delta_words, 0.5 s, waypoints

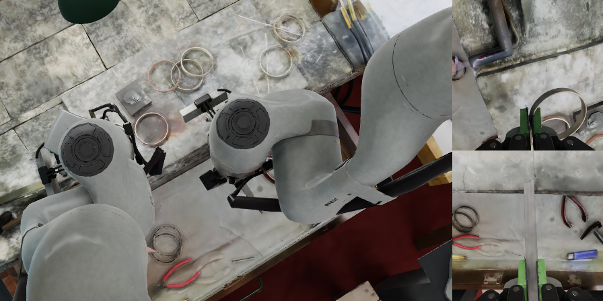R 15 1235 253, -3 100 3, 83 1 55, 12. L -189 1221 278, -4 98 20, -35 -20 92, 5. Camera 1275, 0 97 23, 100 0 0

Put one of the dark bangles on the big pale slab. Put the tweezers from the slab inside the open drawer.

R right 34 down 5 near 21 tipaway 3 ccw 25 tipright 1 close 12 L left 41 down 7 away 76 tipaway 1 cw 1 tipright 1 close 5
